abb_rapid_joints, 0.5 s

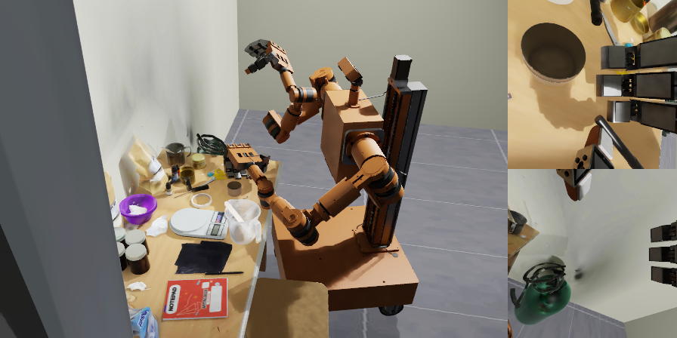R joints 158 -107 -122 -115 -107 91 31, 379 -403 416, 77 -3 -64, 33 87 36, 114, tips -129 -30 147, -227 -163 111, -203 -195 109, -175 -220 96. L joints -146 -75 -12 84 -156 -7 -70, 436 -58 27, 1 11 -99, 89 -46 -4, 12, tips -133 68 121, -120 91 113, -84 106 114, -63 131 101. Camera 580 1623 1223, -9 -82 -56, -99 10 0
T_ROB_R: MoveAbsJ [157.7,-106.7,-121.9,-114.5,-107.0,90.8,30.6], vmax, fine, tool0;
T_ROB_R: g_MoveTo 114.0;
T_ROB_R: Set_thumb [-129.0,-30.0,147.3];
T_ROB_R: Set_index [-226.8,-162.6,110.7];
T_ROB_R: Set_middle [-203.3,-194.7,108.5];
T_ROB_R: Set_ring [-175.4,-220.5,95.7];
T_ROB_L: MoveAbsJ [-145.8,-75.5,-11.9,84.1,-156.0,-7.2,-70.2], vmax, fine, tool0;
T_ROB_L: g_MoveTo 12.1;
T_ROB_L: Set_thumb [-132.9,68.1,120.9];
T_ROB_L: Set_index [-120.2,91.3,113.5];
T_ROB_L: Set_middle [-84.4,105.6,113.7];
T_ROB_L: Set_ring [-62.7,130.6,101.4];

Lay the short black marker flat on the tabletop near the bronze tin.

T_ROB_R: Set_thumb [-128.9,-29.9,147.3];
T_ROB_R: Set_index [-226.4,-162.4,111.0];
T_ROB_R: Set_middle [-202.9,-194.4,108.9];
T_ROB_R: Set_ring [-174.8,-220.1,96.2];
T_ROB_L: MoveAbsJ [-142.1,-75.8,-15.9,82.1,-144.6,-10.8,-77.8], vmax, fine, tool0;
T_ROB_L: g_MoveTo 11.0;
T_ROB_L: Set_thumb [-132.8,67.9,121.1];
T_ROB_L: Set_index [-119.9,91.2,114.0];
T_ROB_L: Set_ring [-62.5,130.3,101.5];
